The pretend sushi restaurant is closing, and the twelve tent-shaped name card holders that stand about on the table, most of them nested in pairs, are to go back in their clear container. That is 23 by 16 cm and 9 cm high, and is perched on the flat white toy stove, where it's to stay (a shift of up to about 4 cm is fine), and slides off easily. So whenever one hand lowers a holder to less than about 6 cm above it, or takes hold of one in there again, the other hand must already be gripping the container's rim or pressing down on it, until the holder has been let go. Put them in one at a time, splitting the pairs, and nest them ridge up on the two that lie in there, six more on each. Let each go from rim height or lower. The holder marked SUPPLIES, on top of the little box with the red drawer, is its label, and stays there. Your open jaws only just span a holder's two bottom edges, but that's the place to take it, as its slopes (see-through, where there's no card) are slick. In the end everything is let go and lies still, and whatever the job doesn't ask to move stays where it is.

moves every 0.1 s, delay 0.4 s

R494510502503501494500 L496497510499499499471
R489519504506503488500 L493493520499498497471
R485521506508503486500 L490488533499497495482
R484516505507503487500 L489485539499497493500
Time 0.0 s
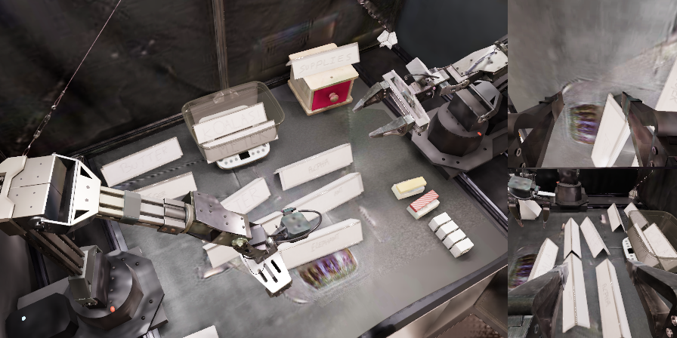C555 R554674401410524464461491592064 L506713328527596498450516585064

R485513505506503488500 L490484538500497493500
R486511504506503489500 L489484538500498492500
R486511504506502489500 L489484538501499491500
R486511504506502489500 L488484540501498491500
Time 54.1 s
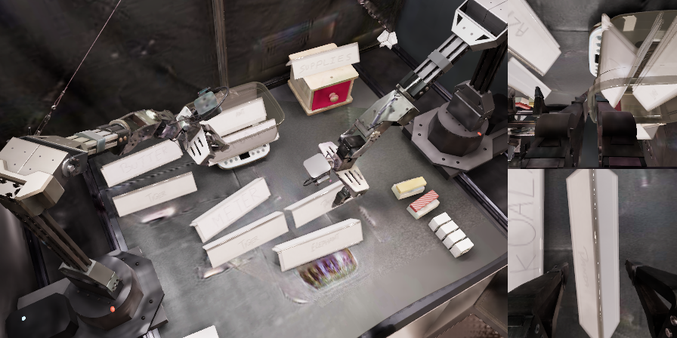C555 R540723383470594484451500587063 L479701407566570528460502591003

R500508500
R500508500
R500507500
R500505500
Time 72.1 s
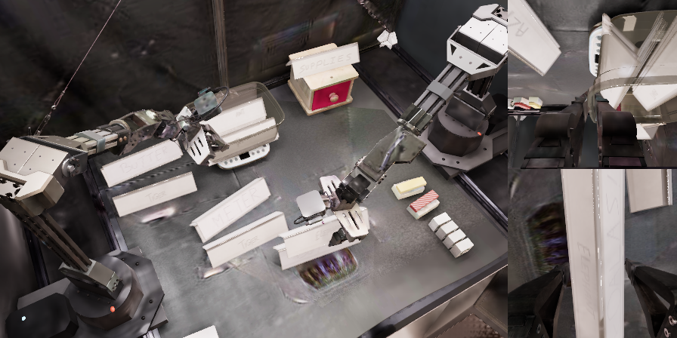C555 R535715355471595489465500594061 L479701407566570528460502591003

R497494497
R498497498
R499498498
hold
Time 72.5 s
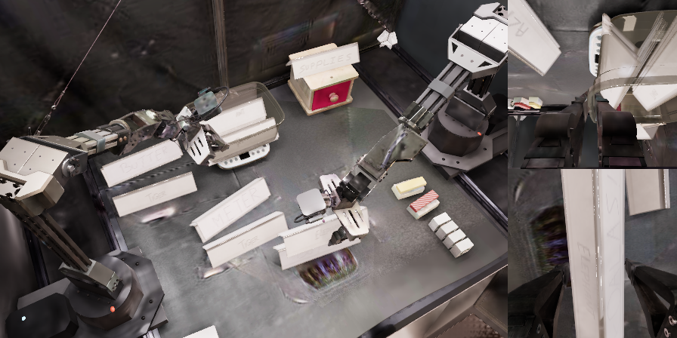C555 R535713354469594488465501594061 L479701407566570528460502591003

hold
hold
R498492506
R495483513
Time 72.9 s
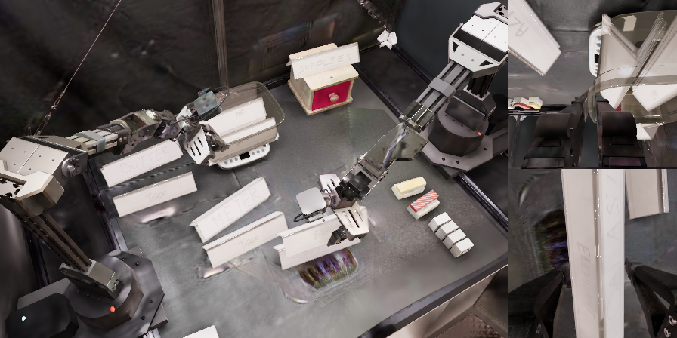C555 R534712354468594487464501593061 L479701407566570528460502591003

R489480525
R485482534
R484485537
R486488538502501499490
R486491539
R486492539503501500490
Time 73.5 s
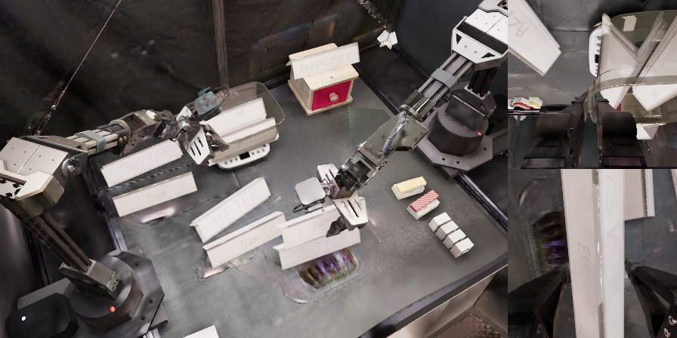C555 R531705360468594487462500593061 L479701407566570528460502591003

R490494529
R489494529502501500490
R489495531
R486493537502500500490
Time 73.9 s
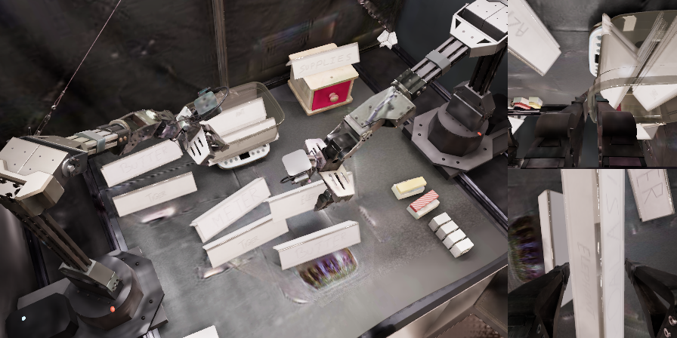C555 R526701371467594488462498592061 L479701407566570528460502591003

R487494530
R488494530502501500490
R487493530502499500490
R485491537502500501490
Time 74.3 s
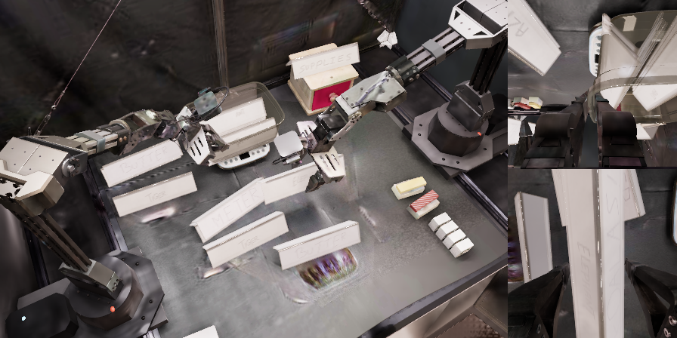C555 R521698384466594491461495592061 L479701407566570528460502591003

R488494530
R488494529502501500490
R487494529
R485494535502500500490
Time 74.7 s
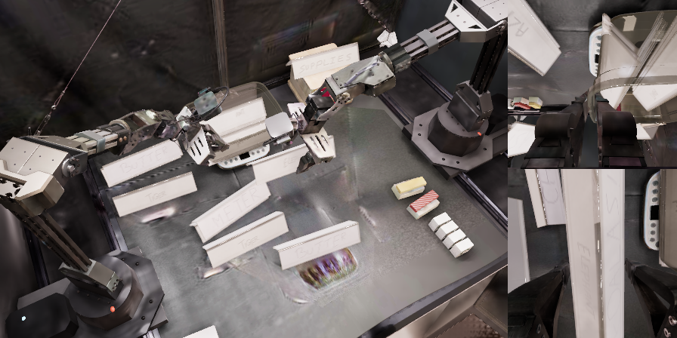C555 R516695393465593493460492591061 L479701407566570528460502591003

R488498530
R488500530502501499490
R486500530502500499490
R483501534502500498490
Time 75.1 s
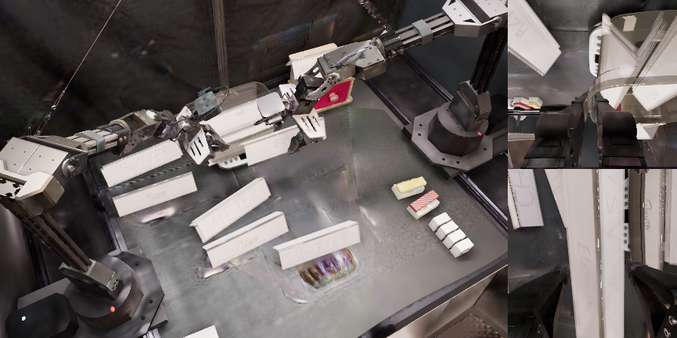C555 R511691405463593495459488591061 L479701407566570528460502591003

R487503528
R485504528501501498490
R482503528501500498490
R480503533501500498490
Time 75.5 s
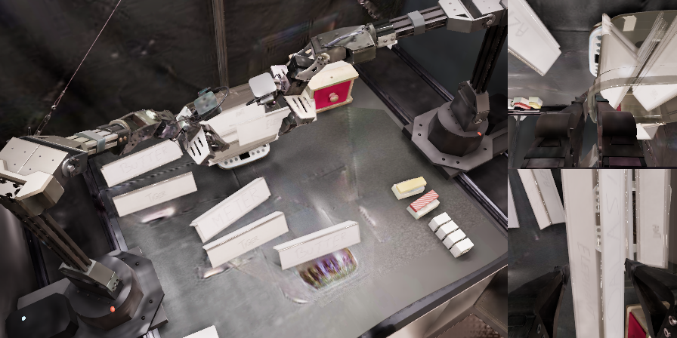C555 R505687416461592498459485590061 L479701407566570528460502591003

R485504527
R479506522500501499490
R472508518
R466509519500500498490
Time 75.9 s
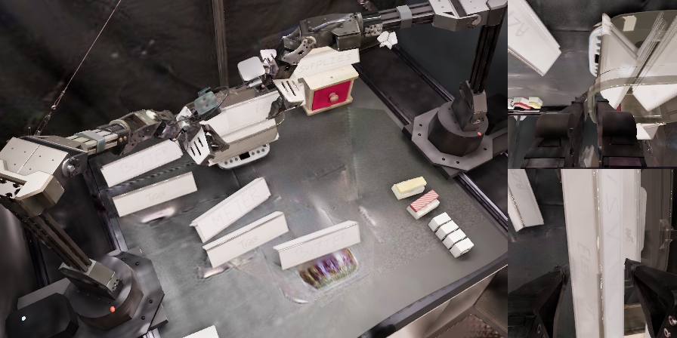C555 R500685424461592500458482589061 L479701407566570528460502591003

R477509515
R480520508
R477530502
R472538498
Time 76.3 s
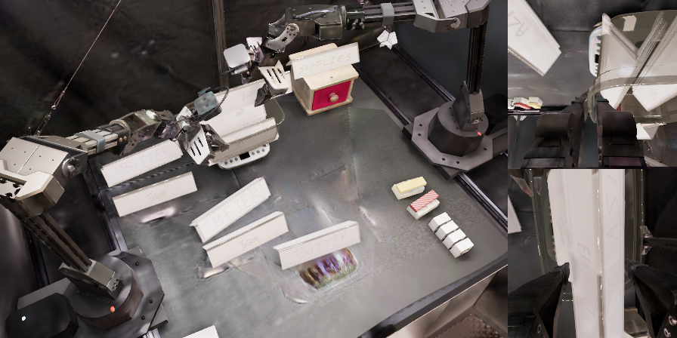C555 R490684433460592501458480588061 L479701407566570528460502591003

R480529498
R489530499
R495531500
R497533501
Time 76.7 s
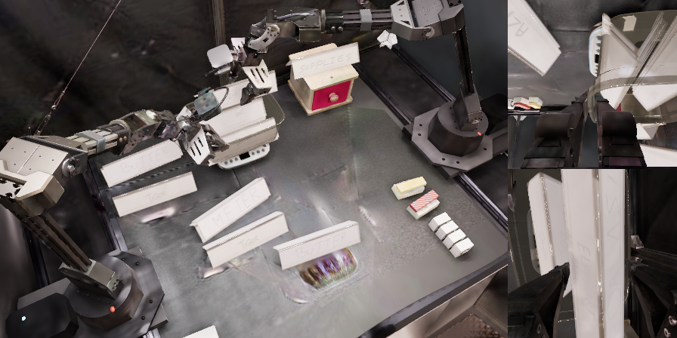C555 R483689436461592502458480589061 L479701407566570528460502591003

R501534501
R502531502
R503529501
R504526502
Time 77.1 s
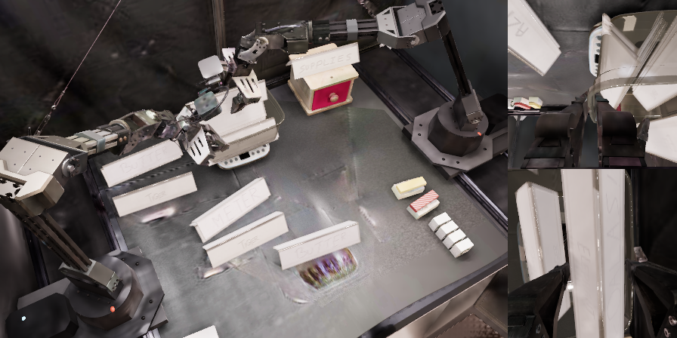C555 R478696436459591502458480589061 L479701407566570528460502591003

R504524501
R505523502
R504522501
R505523501499501497490
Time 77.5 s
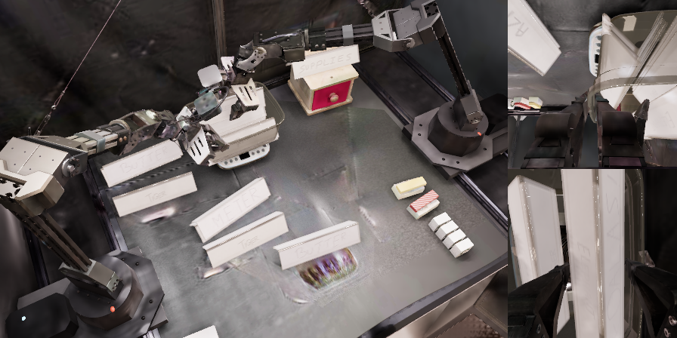C555 R477702437459591502458480589061 L479701407566570528460502591003

R505520501
R505517501
R505514501
R505514501499501497490
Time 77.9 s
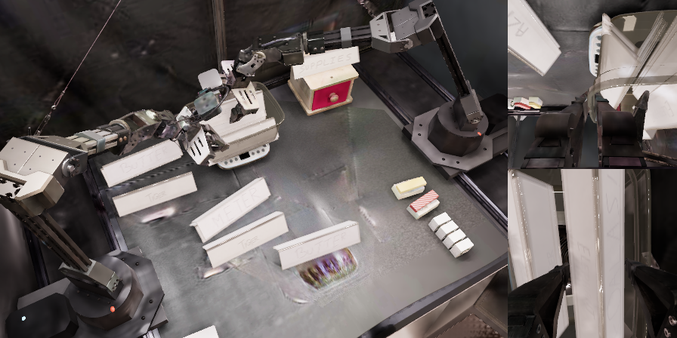C555 R477706437459591502458480589061 L479701407566570528460502591003

R505514501499501497490
R505513501
R504510500
R502507499
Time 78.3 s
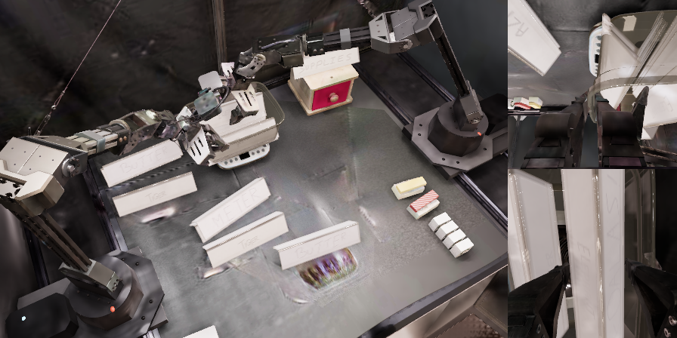C555 R477707437459591502458480589061 L479701407566570528460502591003

R501504499
hold
hold
hold
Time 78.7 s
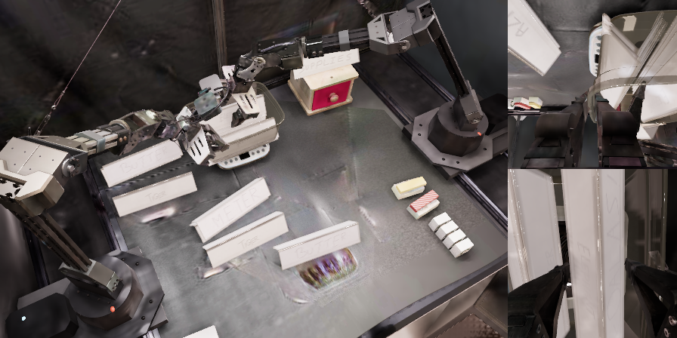C555 R478710437461592502458481589061 L479701407566570528460502591003

R500500500500500500514
hold
hold
hold
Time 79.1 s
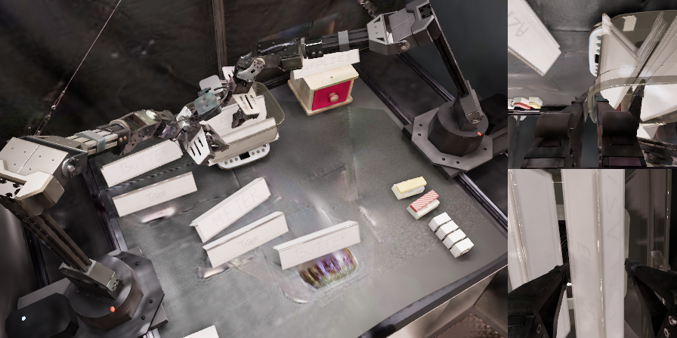C555 R478710437461592501458481589061 L479701407566570528460502591003

hold
hold
hold
hold
